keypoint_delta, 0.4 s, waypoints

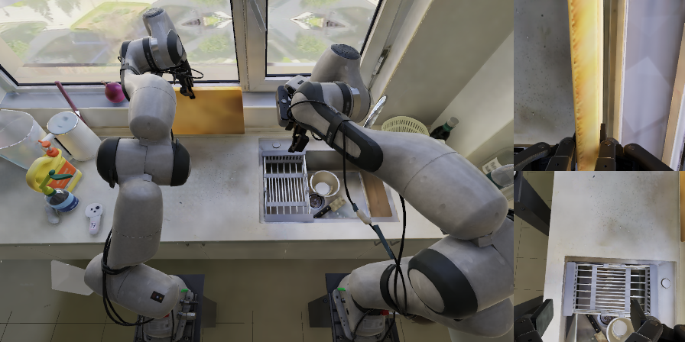R 104 755 530, -27 96 -1, -5 0 100, 85. L -269 859 835, 13 99 1, -1 -1 100, 21. Camera 1387, 0 88 48, 100 0 0

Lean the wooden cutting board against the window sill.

R500500500500500496500500505 L502500499501501479501500520
